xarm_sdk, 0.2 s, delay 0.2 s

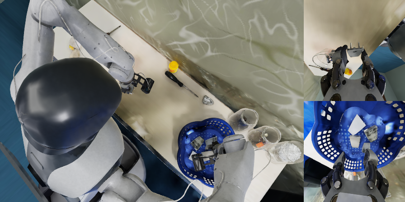R 359 -376 108, -8 5 -100, 50 86 0, 57. L 299 124 91, 1 -3 -100, -90 -43 1, 38. Camera 125 -229 1137, 19 21 -96, 73 -68 0
right.set_servo_cartesian([359.4, -376.5, 107.9, 179.7, -5.6, 149.8])
right.set_gripper_position(399)
left.set_servo_cartesian([298.7, 123.9, 90.8, 179.7, -1.7, -64.7])
left.set_gripper_position(268)

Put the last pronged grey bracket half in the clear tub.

right.set_servo_cartesian([359.4, -376.5, 108.2, 179.8, -5.6, 149.8])
right.set_gripper_position(404)
left.set_servo_cartesian([333.8, 181.6, 97.2, 180.2, -2.8, -63.9])
left.set_gripper_position(0)
